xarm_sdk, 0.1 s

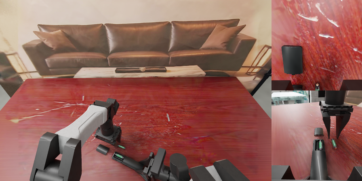R 321 -21 9, 40 88 -25, 91 -41 0, 33. L 422 83 26, 2 2 -100, 93 -37 1, 26. Camera 81 -7 703, 73 1 -69, 1 -100 0
right.set_servo_cartesian([321.0, -20.6, 8.7, 179.0, -75.8, 66.6])
right.set_gripper_position(379)
left.set_servo_cartesian([422.3, 83.4, 25.9, 179.6, -1.4, 68.2])
left.set_gripper_position(297)

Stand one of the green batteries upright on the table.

right.set_servo_cartesian([313.3, -23.2, -4.5, 187.6, -73.1, 57.9])
right.set_gripper_position(227)
left.set_servo_cartesian([422.8, 80.3, 20.1, 179.3, -0.5, 68.6])
left.set_gripper_position(295)
